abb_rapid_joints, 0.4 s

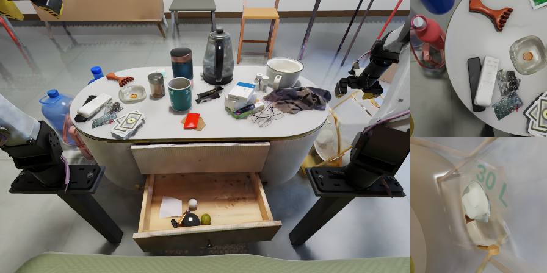R joints -30 136 96 -32 -4 -21, 446 -626 426, 30 -10 -95, -16 -99 5, 94. L joints 13 77 98 -82 7 11, 279 421 773, 49 -2 -87, -1 -100 1, 94. Camera -276 -8 900, 71 1 -71, 1 -100 0
T_ROB_R: MoveAbsJ [-30.0,135.9,96.0,-32.2,-3.9,-20.5], vmax, fine, tool0;
T_ROB_R: g_MoveTo 93.9;
T_ROB_L: MoveAbsJ [12.5,77.0,98.2,-82.5,7.1,11.2], vmax, fine, tool0;
T_ROB_L: g_MoveTo 94.3;

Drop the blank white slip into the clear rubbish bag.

T_ROB_R: MoveAbsJ [-30.0,133.1,98.4,-37.4,-3.8,-20.5], vmax, fine, tool0;
T_ROB_R: g_MoveTo 94.4;
T_ROB_L: g_MoveTo 94.4;
